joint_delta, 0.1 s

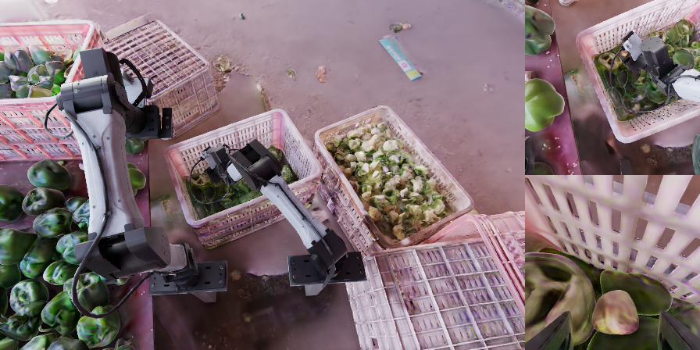R joints 36 170 102 23 -6 -6, 480 175 154, 51 51 -69, 70 -72 -1, 54. L joints 12 78 98 -83 6 12, 280 233 665, 47 -1 -88, -3 -100 -1, 98. Camera -180 -18 1202, 51 -1 -86, -6 -100 -2

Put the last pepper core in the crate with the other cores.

R507550544491524522499
